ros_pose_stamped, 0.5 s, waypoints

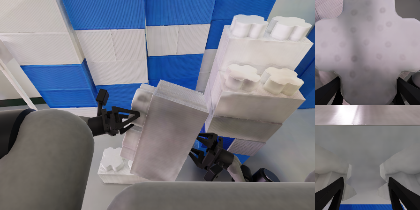R 339 -45 553, 47 88 11, 31 -28 91, 59. L 370 128 641, 26 -97 4, -43 -8 90, 59. Base. Camera 63 62 1013, 70 0 -72, 1 -100 0
right_pose: {position: {x: 0.3387, y: -0.0449, z: 0.5530}, orientation: {x: 0.293, y: 0.601, z: 0.743, w: 0.026}}
right_gripper: {position: 0.0593}
left_pose: {position: {x: 0.3701, y: 0.1285, z: 0.6410}, orientation: {x: 0.691, y: -0.067, z: 0.250, w: 0.675}}
left_gripper: {position: 0.0589}
base: {forward: 0.0000, left: 0.0000, turn_left: 0.000}

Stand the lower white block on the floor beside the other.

right_pose: {position: {x: 0.3317, y: -0.0850, z: 0.5571}, orientation: {x: 0.304, y: 0.598, z: 0.742, w: 0.023}}
right_gripper: {position: 0.0596}
left_pose: {position: {x: 0.3712, y: 0.1321, z: 0.6375}, orientation: {x: 0.697, y: -0.075, z: 0.250, w: 0.668}}
left_gripper: {position: 0.0184}
